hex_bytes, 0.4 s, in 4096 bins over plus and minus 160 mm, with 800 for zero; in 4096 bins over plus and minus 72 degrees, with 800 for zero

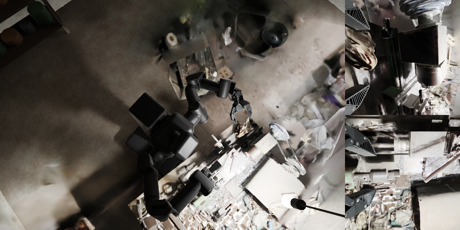R 272 1522 -77, 44 88 -17, 55 -42 -72, 72. L 507 1589 339, 34 58 -74, -91 1 -40, 108. Camera 1828, 0 97 24, 100 0 0

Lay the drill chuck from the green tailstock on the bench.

7E881FA4E7FF80080255F800800800800800800000
